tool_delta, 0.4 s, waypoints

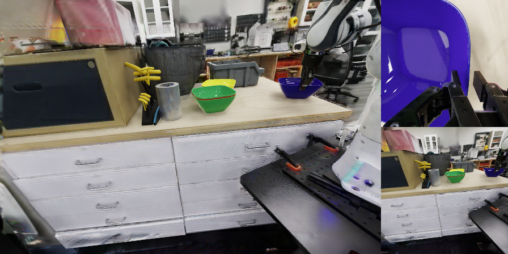R 547 228 778, 12 95 29, -36 31 -88, 24. Camera 308, -4 47 88, 100 8 0

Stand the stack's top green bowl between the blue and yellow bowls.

R498501469500500500504
